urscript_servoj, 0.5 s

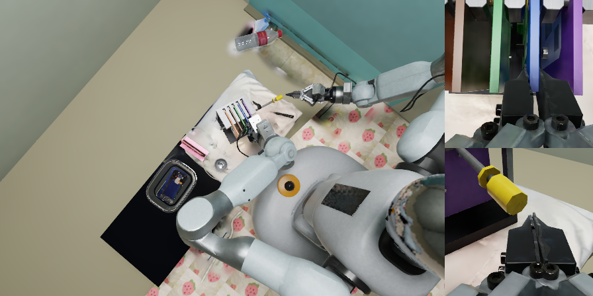R joints -62 11 -36 97 50 46 5, 352 -293 159, 80 52 -29, 55 -84 0, 0. L joints -15 -76 84 -108 -122 -3 -67, 393 -88 156, 46 -19 -87, -37 -93 0, 5. Camera 347 147 1286, 7 -8 -99, -78 -63 0
servoj([-1.0798, 0.1995, -0.6228, 1.6919, 0.8678, 0.8010, 0.0955]) # right
rq_move(255) # right
servoj([-0.2655, -1.3189, 1.4694, -1.8822, -2.1288, -0.0500, -1.1752]) # left
rq_move(242) # left

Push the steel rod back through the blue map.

servoj([-1.0671, 0.2176, -0.6184, 1.7040, 0.8541, 0.7702, 0.1106]) # right
rq_move(255) # left
